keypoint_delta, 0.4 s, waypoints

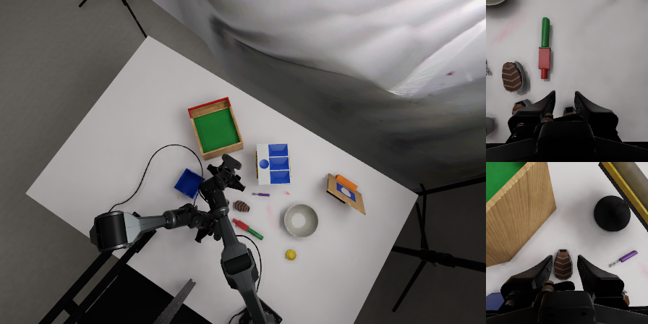R -43 1131 171, 22 91 34, 84 0 -54, 44. L -94 1137 -35, 36 91 -20, -53 3 -85, 34. Camera 1187, 0 98 19, 100 0 0

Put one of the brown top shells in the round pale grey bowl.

R499509501494500506502501502 L500500500498501496503500504
